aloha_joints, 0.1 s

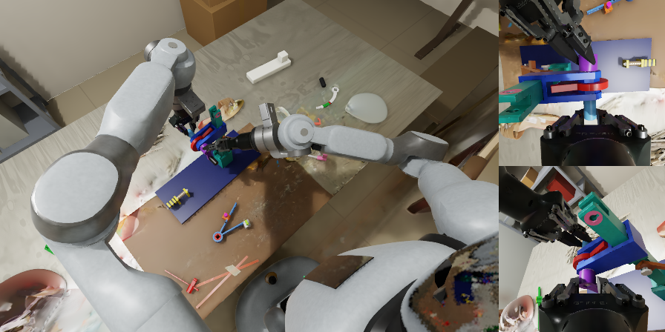R joints -31 51 -20 111 113 -21 40, 546 12 257, 60 61 -52, 15 -72 -68, 28. L joints 146 80 -95 -57 -7 -35 72, 626 34 255, 9 1 -100, -15 99 0, 20. Camera 138 129 960, 36 -24 -90, -55 -83 0
[2.548, 1.389, -1.651, -0.986, -0.123, -0.614, 1.248, 0.19, -0.537, 0.888, -0.346, 1.932, 1.977, -0.365, 0.692, 0.27]

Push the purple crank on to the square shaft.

[2.548, 1.389, -1.651, -0.986, -0.123, -0.614, 1.248, 0.32, -0.539, 0.888, -0.348, 1.931, 1.967, -0.363, 0.685, 0.40]
